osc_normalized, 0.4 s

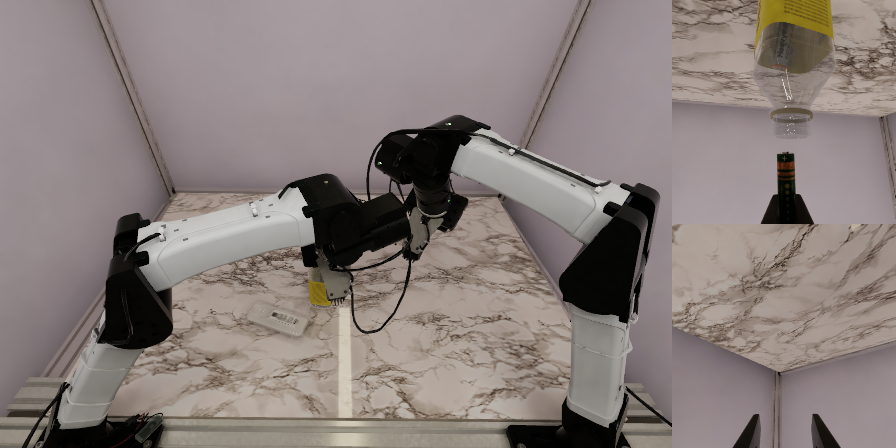R 344 -207 222, 42 -35 -84, 63 78 -1, 30. L 287 26 214, 73 16 -66, -25 97 -4, 9. Camera -160 8 636, 76 -1 -65, 0 -100 2

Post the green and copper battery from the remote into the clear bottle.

[0.000, 0.000, 0.000, 0.000, 0.000, 0.000, 0.36, 0.001, 0.001, -0.017, 0.007, 0.003, -0.001, 1.00]
